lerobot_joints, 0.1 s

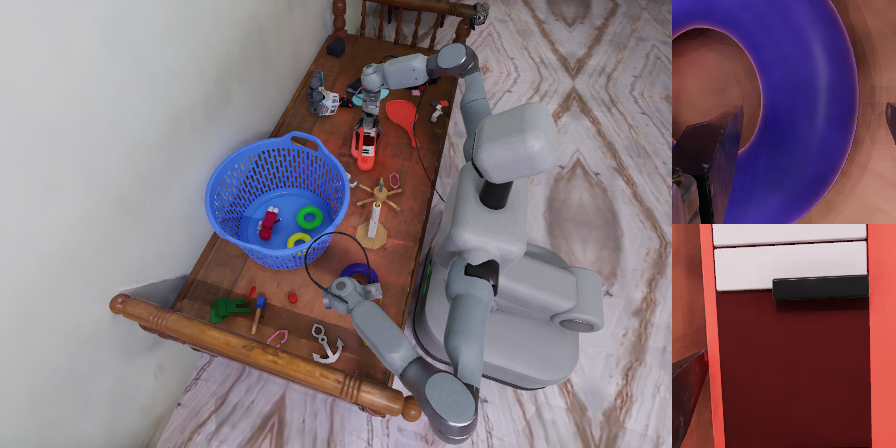R joints -114 -36 42 69 45 28 -65, 454 -481 20, -5 25 -97, 98 21 0, 85. L joints 84 13 -39 -123 -8 -33 61, 280 241 37, -10 -37 -92, -44 85 -29, 56. Camera 241 638 1180, 16 -49 -86, -95 -31 0
{"right_j1.pos": -113.7, "right_j2.pos": -36.1, "right_j3.pos": 42.1, "right_j4.pos": 68.7, "right_j5.pos": 44.7, "right_j6.pos": 27.7, "right_j7.pos": -65.2, "right_grip.pos": 83, "left_j1.pos": 83.6, "left_j2.pos": 13.2, "left_j3.pos": -38.5, "left_j4.pos": -122.6, "left_j5.pos": -7.9, "left_j6.pos": -33.1, "left_j7.pos": 60.5, "left_grip.pos": 55}

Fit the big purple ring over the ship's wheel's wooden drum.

{"right_j1.pos": -113.7, "right_j2.pos": -36.1, "right_j3.pos": 42.1, "right_j4.pos": 68.7, "right_j5.pos": 44.7, "right_j6.pos": 27.7, "right_j7.pos": -65.2, "right_grip.pos": 84, "left_j1.pos": 86.1, "left_j2.pos": 13.9, "left_j3.pos": -39.6, "left_j4.pos": -122.9, "left_j5.pos": -6.6, "left_j6.pos": -32.5, "left_j7.pos": 58.6, "left_grip.pos": 55}
